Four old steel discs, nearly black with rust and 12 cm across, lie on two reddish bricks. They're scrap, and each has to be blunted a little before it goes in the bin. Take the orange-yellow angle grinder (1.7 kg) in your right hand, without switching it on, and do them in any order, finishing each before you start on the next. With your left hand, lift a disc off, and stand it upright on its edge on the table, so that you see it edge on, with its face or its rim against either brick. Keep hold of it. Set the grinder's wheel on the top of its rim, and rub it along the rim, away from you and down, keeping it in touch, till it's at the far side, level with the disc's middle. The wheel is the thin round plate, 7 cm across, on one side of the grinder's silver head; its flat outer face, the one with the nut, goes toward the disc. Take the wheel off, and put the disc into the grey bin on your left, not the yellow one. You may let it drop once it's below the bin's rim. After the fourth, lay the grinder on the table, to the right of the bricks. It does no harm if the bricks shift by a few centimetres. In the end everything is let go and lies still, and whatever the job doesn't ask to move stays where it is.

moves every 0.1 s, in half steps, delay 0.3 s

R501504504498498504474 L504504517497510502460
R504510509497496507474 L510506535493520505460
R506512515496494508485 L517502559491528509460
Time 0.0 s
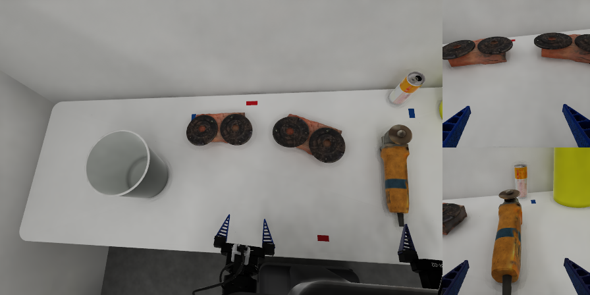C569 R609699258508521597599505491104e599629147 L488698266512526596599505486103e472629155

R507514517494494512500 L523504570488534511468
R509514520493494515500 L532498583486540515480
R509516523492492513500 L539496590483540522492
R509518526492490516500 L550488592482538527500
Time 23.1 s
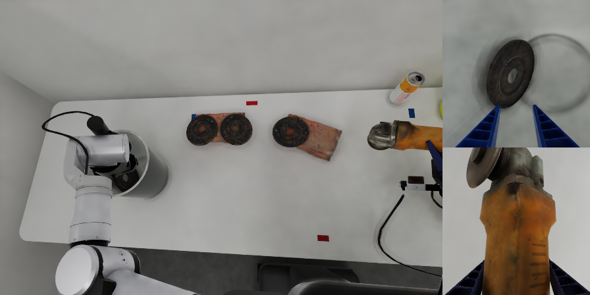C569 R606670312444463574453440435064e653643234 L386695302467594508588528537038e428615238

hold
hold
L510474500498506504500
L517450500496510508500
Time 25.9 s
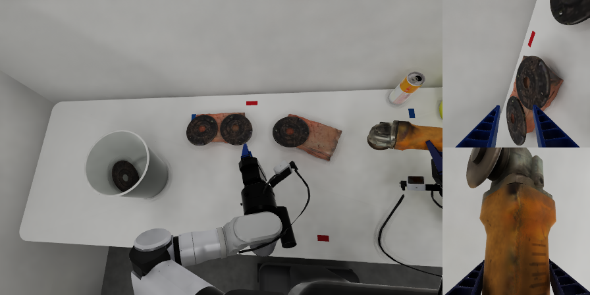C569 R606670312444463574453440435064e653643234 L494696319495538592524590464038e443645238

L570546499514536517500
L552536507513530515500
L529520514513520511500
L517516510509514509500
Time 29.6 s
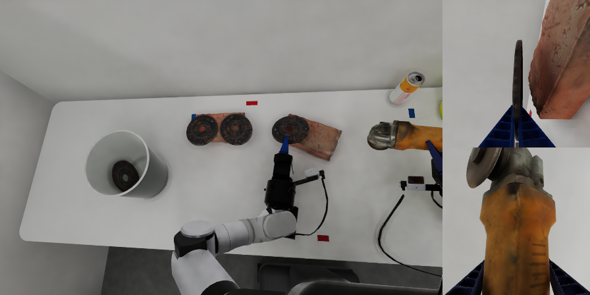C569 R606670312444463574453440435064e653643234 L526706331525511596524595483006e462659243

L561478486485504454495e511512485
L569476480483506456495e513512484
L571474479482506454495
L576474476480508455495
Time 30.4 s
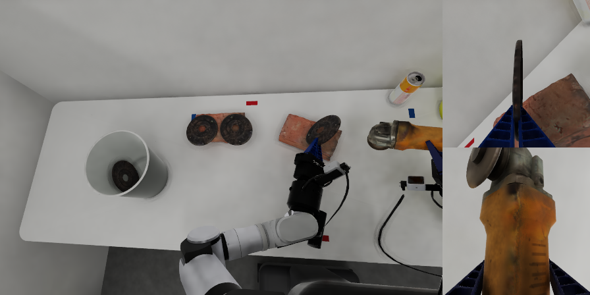C569 R606670312444463574453440435064e653643234 L549698324537514592572558462006e467662240

Re500504490 L562502483471492462495e550524474
L539528492468482469495
L521544502469476478495
L499552508474472487495
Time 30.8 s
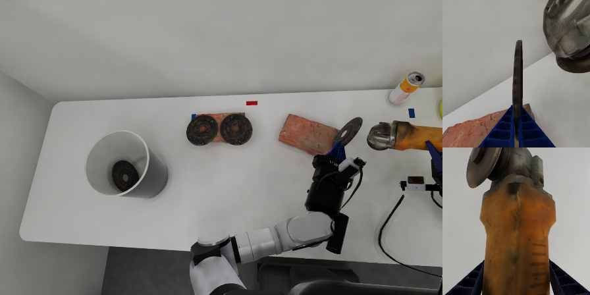C569 R606670312444463574453440435064e653643233 L566697318543521588586522453006e475666237

L484546512479472495495
R491502504 L481536511486478498495
R483508507 L484526509490482500495
R471512511 L489520505496490501495e509496516
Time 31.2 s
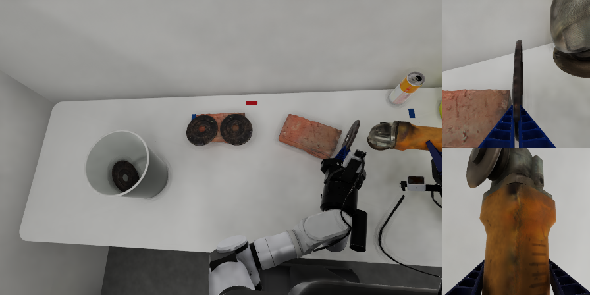C569 R606670312444463574453440435064e652643233 L567706319529534589594504467006e485669234

R464512515 L491520504e496494522
R469508515 L491518504
R476506512499500498490 L490518503
R489502508 L490512503
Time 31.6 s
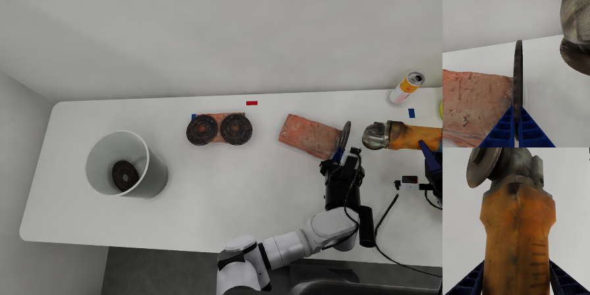C569 R600673314444463574453440435064e650645234 L566710320524537590596502473006e489669235

R495498503 L491508504
L491506504
L491504504
L491504504
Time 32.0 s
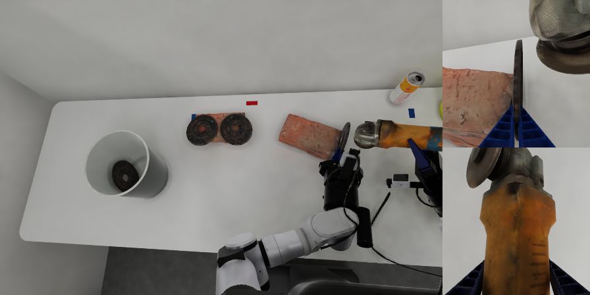C569 R598674315444464574453440435064e649647235 L566712320524537590596502473006e489669236

L490504503
L491504504
L491504504
L491504504
L491502504
R486504505 L491502504
R473506510 L490504503
R469508512 L490504503
R478510511 L491502504
R487514506 L491502504
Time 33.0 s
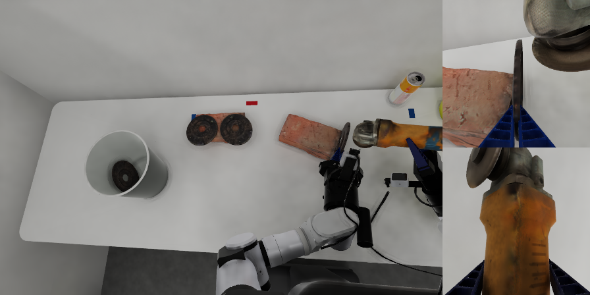C569 R596674316444464574453440435064e648647235 L566712320524537590596502473006e489669236

R492514503 L491502504
R506514515490502507490 L492502503
R515514528479504515490 L492502503
R519516533473506517490 L491502504
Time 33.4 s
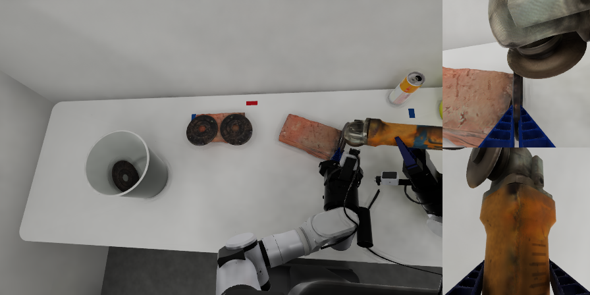C569 R591676318444464574453440435064e645649237 L566712320524537590596502473006e489669236

R521516529473506517490 L491504501
R520518528474506516490 L491504501
R519518526474506516490 L492502503
R517520524472506515490 L492504503
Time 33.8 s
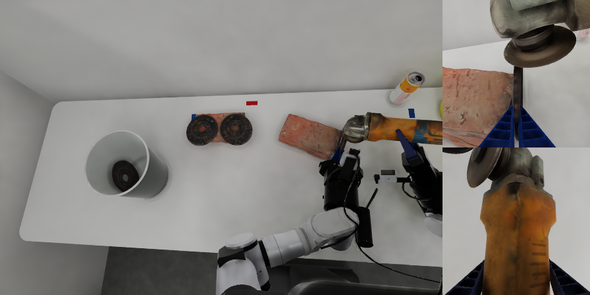C569 R594679324450471582459425448064e646648237 L566712320524537590596502473006e489669236

R516522523472508515490 L491504501
R515524521473508514490 L491504501
R516524518473508514490 L491504501
R514526517470508514490 L491504501
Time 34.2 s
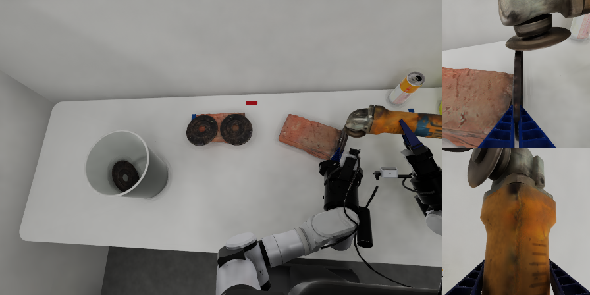C569 R598682330458482589467412466064e649645236 L566712320524537590596502473006e489669236

R513526515472508512490 L491504501
R509526513472508512490 L491504501
R509526513472508512490 L491504501
R509528509471506511490 L491504501
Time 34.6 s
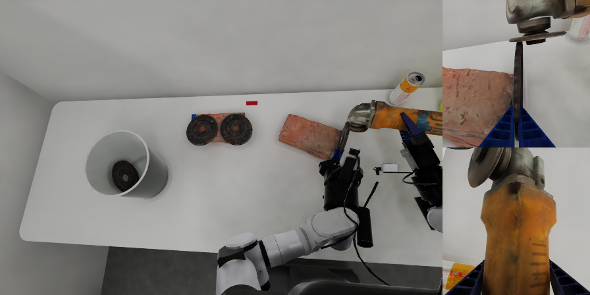C569 R601687335466496594476404487064e652642236 L566712320524537590596502473006e489669236

R507528510473506510490 L491504501
R505530507471508508490e510492493 L491504501
R503530505470508509490e508492494 L491504501
R501528502471508511490 L491504501
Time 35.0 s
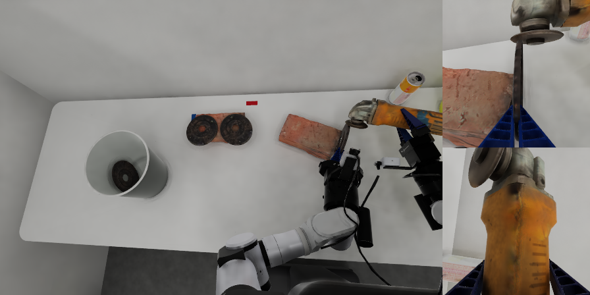C569 R604692338472513595485402509064e654639236 L566712320524537590596502473006e489669236

R501528502470506509490 L491504501
R500526503471506508490 L491504501
R497524502471506508490 L491504501
R494524499471506508490 L491504501
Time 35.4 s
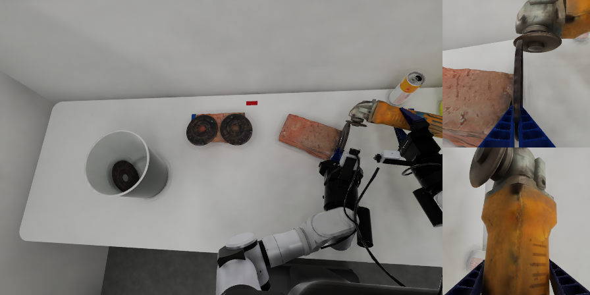C569 R606698339478530593493404529065e655637236 L566712320524537590596502473006e489669236

R494520499471504508490 L491504501
R493520497470504506490 L491504501
R493520497472504505490 L491504501
R490510500485500503490 L491504501
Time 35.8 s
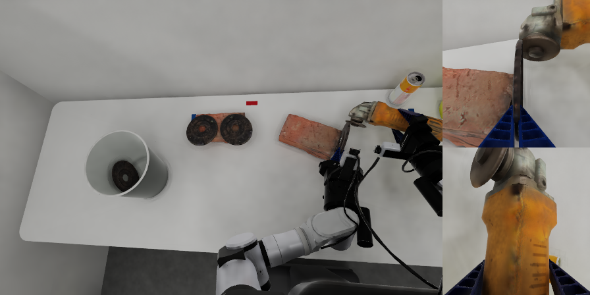C569 R607704340482548586502413549065e656632241 L566712320524537590596502473006e489669236

R493508500485500503490 L491504501
R493512497481502504490 L491504501
R494510499482500503490 L491504501
R494506499490498503490 L491504501
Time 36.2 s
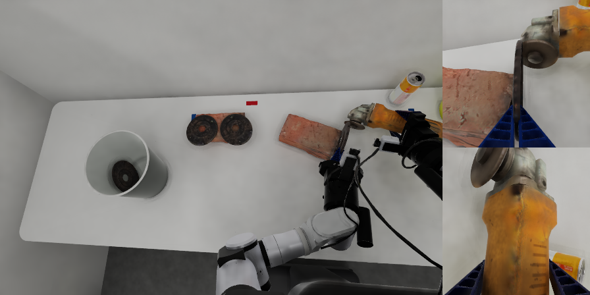C569 R607707339484562577508423564065e655626247 L566712320524537590596502473006e489669236

R494508499490500503490 L491504501
R495514496483502504490e493490515 L491504501
R493514497482502506490 L491504501
R492506499488500504490 L492504503
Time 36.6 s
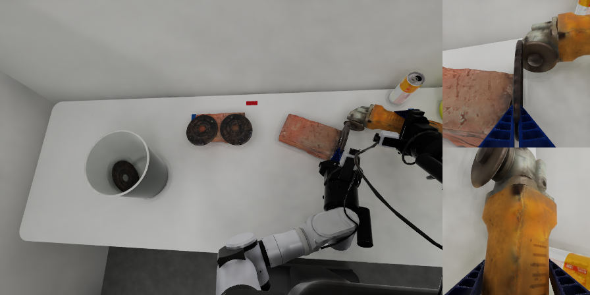C569 R607709338485571569512432572065e654622252 L566712320524537590596502473006e489669236

R490500503 L492504503
R490498503 L491504501
R491500501 L491504501
R491500501 L492504503
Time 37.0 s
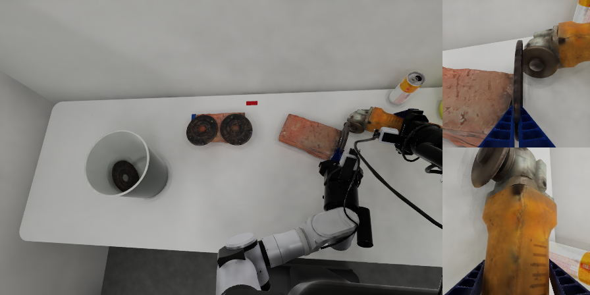C569 R608711338486577562514439578065e653620254 L566712320524537590596502473006e489669236

R491500501 L492504503
R491500501 L491504501
R493498500 L491504501
R496500501 L492504503
R496500501 L492504503
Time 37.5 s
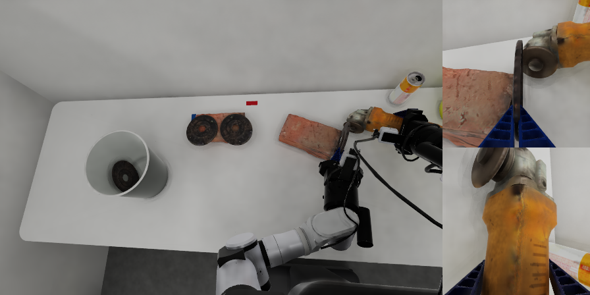C569 R607711338486577562514439578065e653620254 L566712320524537590596502473006e489669236

R496500501 L491504501
L491504501
L492504503
L492504503
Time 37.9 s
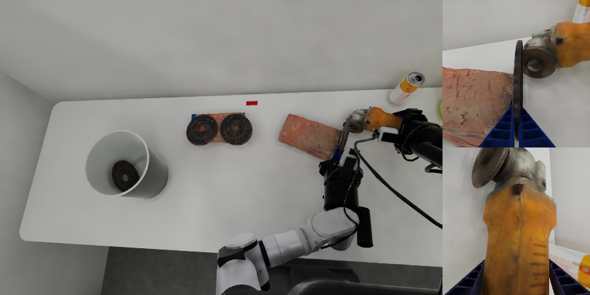C569 R607711338485577562514439578065e652620254 L566712320524537590596502473006e489669236

L491504501
R507500510 L494502502
R516502518 L497500500
R519498516505502494490 L498476494498504494495
R523494511511502487490 L497450490496508488495e454492515
R518494504514500485490 L493414490493512483495e433484520
R514494502516500484490 L490388490491514480495
R516488501519498482490 L468376500488512479495
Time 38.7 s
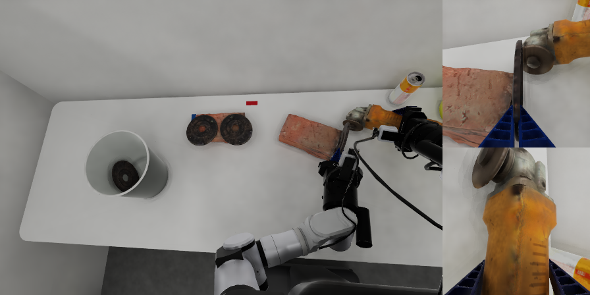C569 R608711341486575565510436576065e652621255 L565709319527539588596498472006e484668237

R516484501523498481490 L449378507484510482495
R515482497525498480490 L425388519486504490495
R513480494525496480490 L415398521488500496495e428450526
R513476491528494480490 L401414523487496502495e436448521
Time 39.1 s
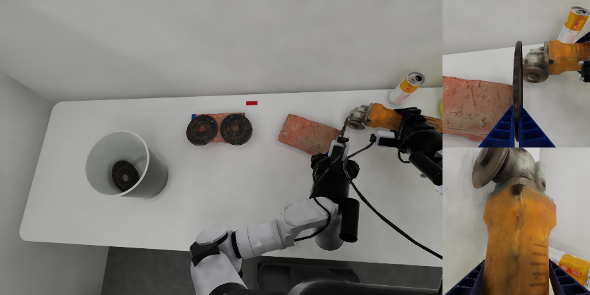C569 R609708341492566575499425566065e652625252 L556690319537546581593484466006e469662242

R514476488528494480490 L397424524486494505495
R513480484526494481490 L391430523487492509495
R510476483527494483490 L391432523488490511495
R512474482529494482490e506528467 L389438520490488514495
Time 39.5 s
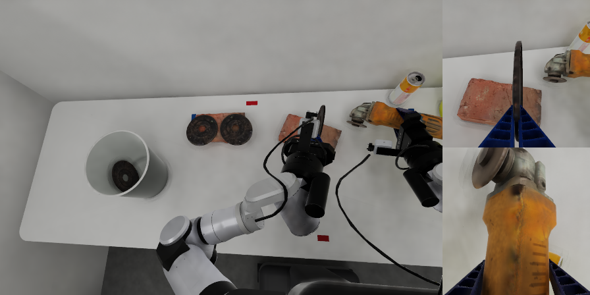C569 R608703340495551586484415549065e652630248 L534675322533558574594482472006e454649248

R513474481529492482490e506526467 L387442517489488515495e457438501
R513472481528492485490 L387446509487488516495e460440496
R514468482530492484490 L380446511489486515495
R515472480530492484490 L381450508490486517495
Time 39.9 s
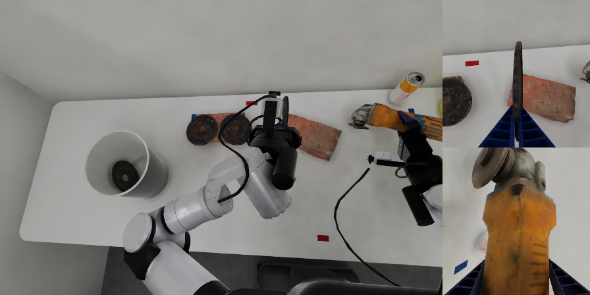C569 R607699337492536593472410532065e653635243 L513665325522568570597488481006e443636251

R513472476530492486490 L380454504488484518495
R513470476530490486490 L380458497486484518495
R511468475530488486490 L380456497487484519495e467412474
R513468474530488486490 L378460491488484518495e468408466
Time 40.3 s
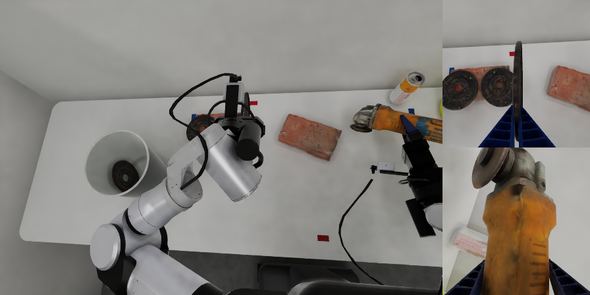C569 R606693333485518597460409511065e653638239 L487656326505577564600500492006e435623249

R513468474530488486490 L379464488487484516495
R513466474531488488490 L380472482484482516495
R512464472531488488490 L377474479484482516495e487430465
R512464472529486489490 L378482474486482515495e490426458
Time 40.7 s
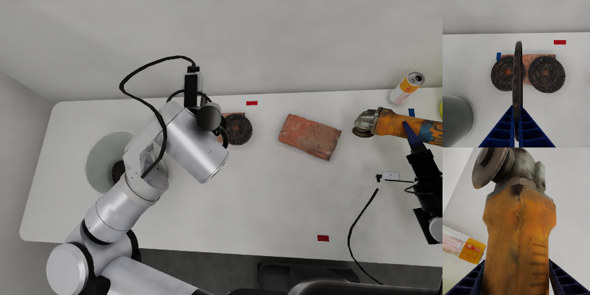C569 R604688327472499596451414485065e654639237 L458647324485583553599515504006e428605242

R514462471530486491490 L373490470486480515495
R514460471532486490490e500506490 L377506465483480510495
R514458471530486491490e501504492 L379514464484480509495
R518462473527488493490 L387536462485480506495e500480483
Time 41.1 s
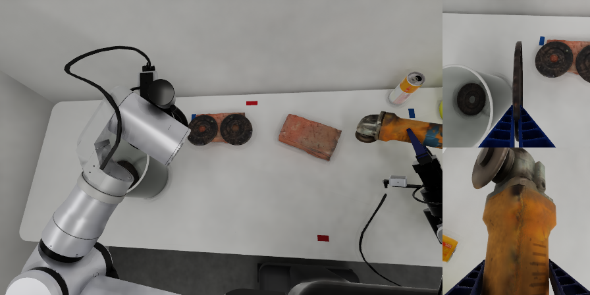C569 R604682321459485590447423463065e653640236 L432643318469586540595528515006e426593236

R517462476525488494490 L392552462485478503495e499492491
R512466479521490495490 L405578462484480499495
R512466482519492496490 L417598466487482495495
R514470485516494498490 L440614474489484491495
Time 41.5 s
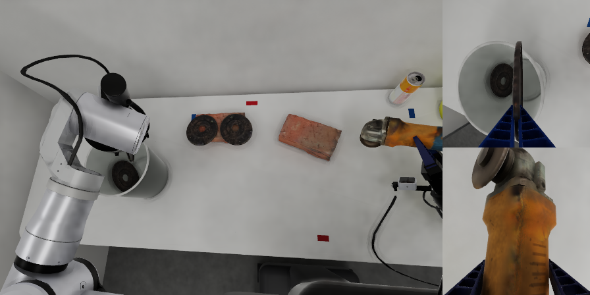C569 R604677316448475582447434446065e653641235 L411647311461588526591533524006e426590232

R516474488513496501490 L456618482491486491495
R514478492510498503490 L474612491496490491495
R511482495507500503490 L484602494496492491495
R510484497505502504490 L492578499498494494495
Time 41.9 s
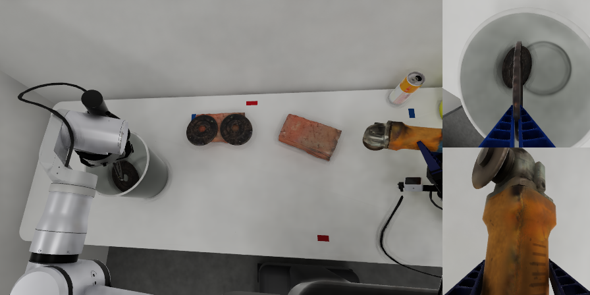C569 R604674313441470575449442436065e653641236 L394671303462592511588532534006e425600234

R510484497505502504490 L500562503499496496495
R510484497505502504490 L499532506500500497533
R512484496505502504490 L502514503502502499533
R509490499 L502504506503502500524
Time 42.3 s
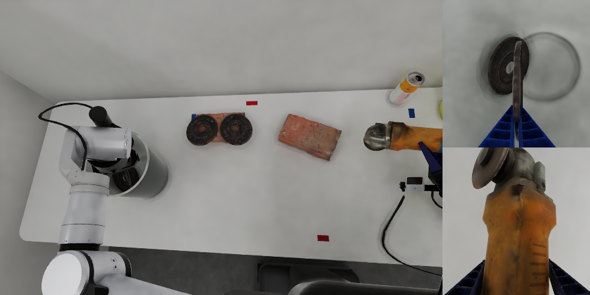C569 R604674313440469574449443436065e653641236 L391686302466594507588529537006e426610237

R507494500 L503504505502502499506
R504496499 L503502505
L503502505
L505502507
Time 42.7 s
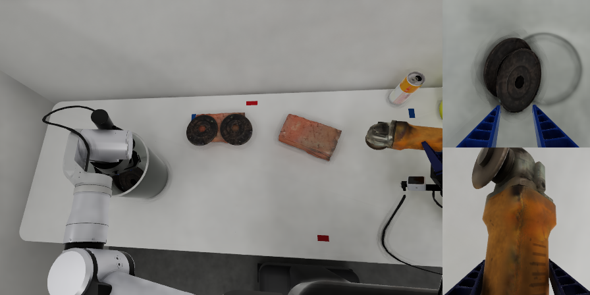C569 R605672313441467574450443435065e653640236 L391689302466594507588529538037e427612237

L505502504
L504502502
hold
hold
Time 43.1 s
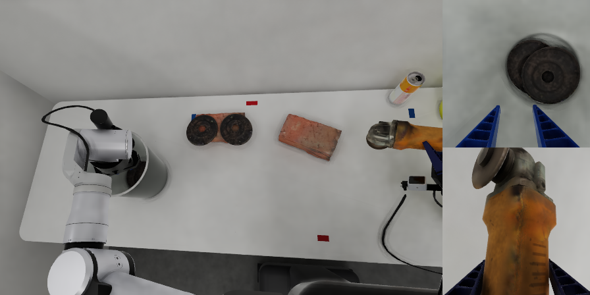C569 R605672313442467574449443435065e653640236 L391689303467594508588528538038e427612237

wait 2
L507478500499504506500
L516452498496510512500
L527424508497518520500
L536410516498524521500
L554406531501532526500
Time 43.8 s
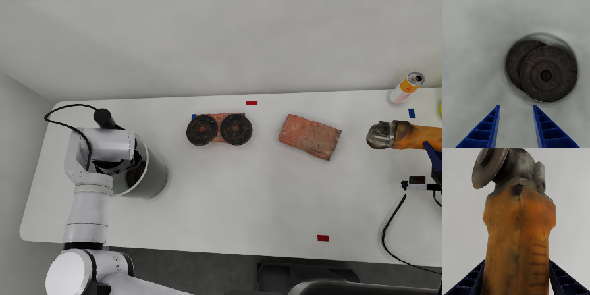C569 R605672313442467574450443435065e653640236 L393685303464593508589532534038e426609236

L564408543503536532500
L579434549506540533500
L583458551509540530500
L590492547510540527500
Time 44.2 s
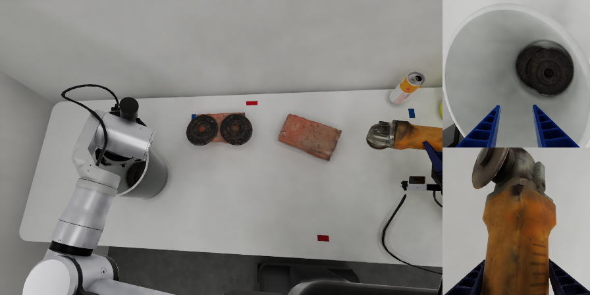C569 R605672313442467574450443435065e653640236 L403667308449585517586548516038e426603236

L592512543510540527500
L596540532509542526500
L599554525510542525500e516554523
L601570514510542525500e521564519
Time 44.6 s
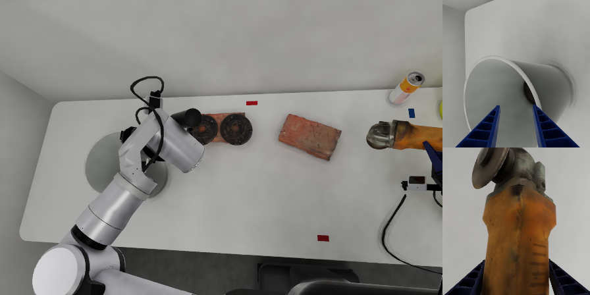C569 R605672313442467574450443435065e653640236 L420663318440570539575566496038e428607241

L599576511510542525500
L598588499508540521500
L594590495508540521500
L591592490508540521500
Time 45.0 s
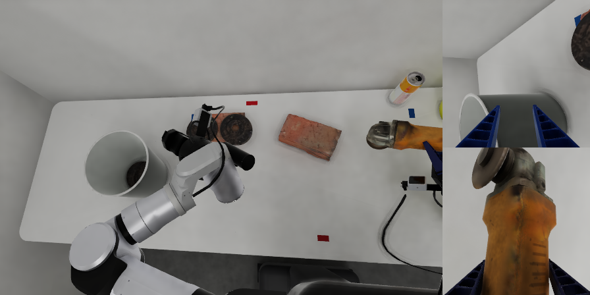C569 R605672313442467574450443435065e653640236 L438673323443556560560579484038e431618244

L587592488507540524500
L584592484507540524500e539578472
L583588485509540523500e540570469
L570582485509540523500
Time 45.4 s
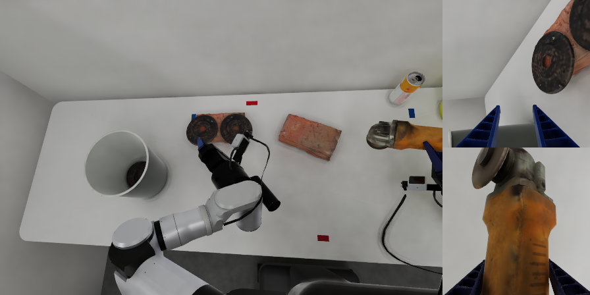C569 R605672313442467574450443435065e653640236 L460692323458540582537589475038e439637243

L562568490509540523500
L544550496508534519500
L530536501509528516500
L513518505506520513500
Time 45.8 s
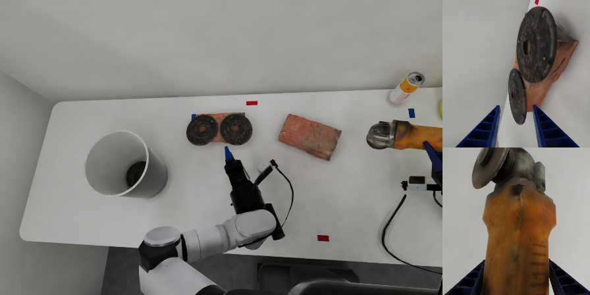C569 R605672313442467574450443435065e653640236 L476706321477529593517595474038e445648239

L507510507504516509500
L500500507503508505500
L495500503
L498498504
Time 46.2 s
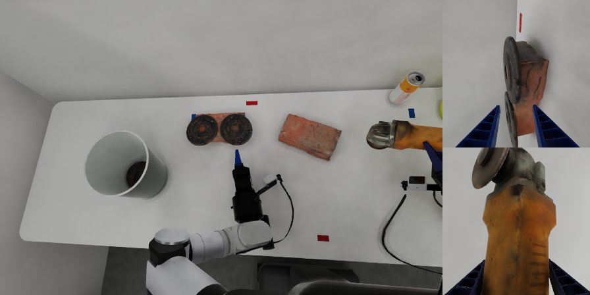C569 R605672313442467574450443435065e653640236 L482713321494523597502597477038e448650239

L500498503
hold
hold
hold
